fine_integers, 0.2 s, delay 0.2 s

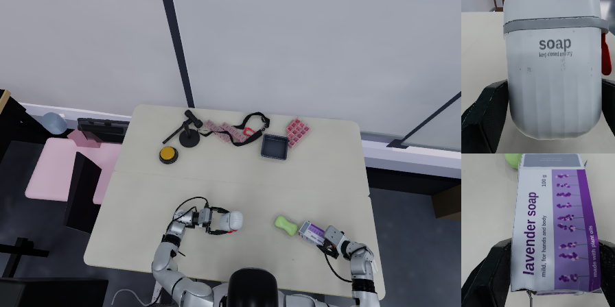R 221 -288 61, 32 46 -83, 83 -56 0, 58. L 260 79 79, -3 -99 -14, -100 2 2, 67. Camera 71 57 1116, 42 2 -91, 6 -100 0
22115,-28778,6075,-24455,-12963,-7528,5775,25971,7865,7900,13027,-13076,11039,6740

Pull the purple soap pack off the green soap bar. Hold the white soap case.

23657,-30999,5075,-24213,-9443,-11037,1714,25958,7856,7892,13024,-13073,11034,2636
